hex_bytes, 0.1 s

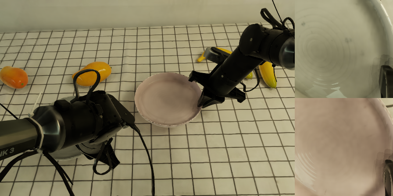R 126 518 391, -37 93 6, 90 38 -21, 4. L -149 511 261, -28 93 25, 68 38 -62, 3. Camera 579, -3 78 62, 100 4 0

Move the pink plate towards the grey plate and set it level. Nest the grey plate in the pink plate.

7F37E1839805806806FFF800800800800800800FFF
